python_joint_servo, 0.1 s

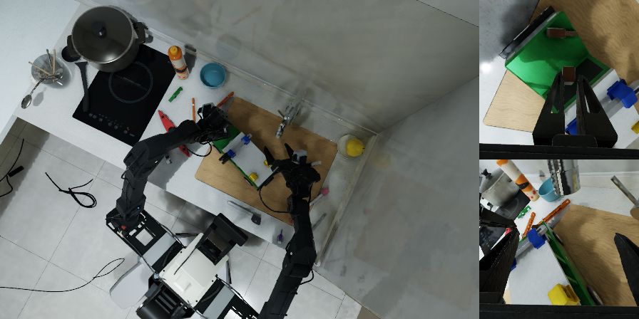R joints 35 120 -113 -9 27 6, 516 59 194, 40 89 -24, 72 -46 -52, 93. L joints -14 91 -91 35 9 -56, 438 264 154, 42 -6 -91, 66 -67 34, 10. Camera 237 8 1458, 12 10 -99, 65 -76 1
right.servo_j([0.608, 2.102, -1.969, -0.150, 0.472, 0.098])
right.gripper.move(0.093)
left.servo_j([-0.250, 1.589, -1.580, 0.605, 0.161, -0.976])
left.gripper.move(0.010)

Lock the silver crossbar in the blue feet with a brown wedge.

left.servo_j([-0.314, 1.554, -1.556, 0.526, 0.247, -0.851])
left.gripper.move(0.000)
